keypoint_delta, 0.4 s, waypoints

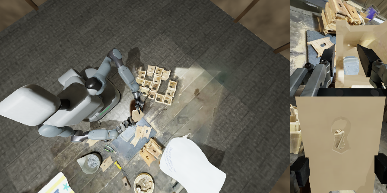R -102 1169 -45, 79 20 58, 61 -32 -72, 78. L -45 1111 9, 21 38 -90, -75 -53 -40, 36. Camera 1449, 0 98 17, 100 0 0

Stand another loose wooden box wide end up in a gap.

R500500500526485471475512530 L500504498527520516473483488
